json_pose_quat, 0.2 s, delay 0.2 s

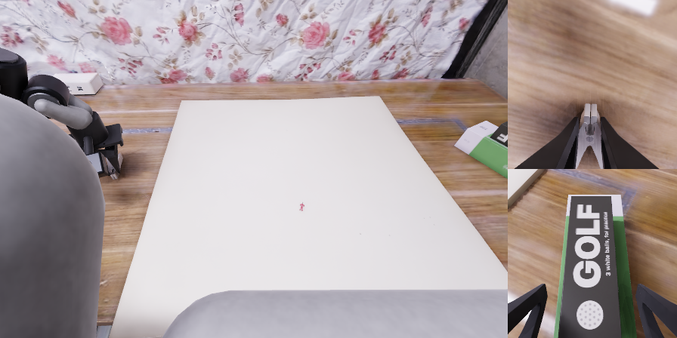R 441 -553 86, 70 35 -62, 45 -90 0, 75. L 456 377 20, 0 -1 -100, -38 93 -1, 18. Base. Camera 65 59 425, 69 0 -72, 0 -100 0
{"right": {"position": [0.441, -0.553, 0.086], "rotation": [0.099, -0.876, -0.206, -0.424], "gripper": 0.075}, "left": {"position": [0.456, 0.377, 0.020], "rotation": [0.000, 0.193, -0.981, 0.004], "gripper": 0.018}, "base": [0.000, 0.000, 0.000]}

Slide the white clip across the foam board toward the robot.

{"right": {"rotation": [0.100, -0.877, -0.205, -0.423], "gripper": 0.076}, "left": {"position": [0.455, 0.376, 0.022], "rotation": [0.001, 0.189, -0.982, 0.004], "gripper": 0.008}}
